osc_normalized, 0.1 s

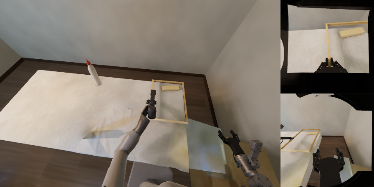R 471 -324 216, 92 29 -26, 29 -96 -4, 72. L 656 194 61, 76 12 -64, 17 -99 1, 12. Camera 143 142 942, 53 16 -84, 29 -96 -1

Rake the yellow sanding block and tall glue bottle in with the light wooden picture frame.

[0.000, 0.000, 0.000, 0.000, 0.000, 0.000, -1.00, 0.016, 0.003, 0.007, 0.000, 0.000, 0.000, 1.00]
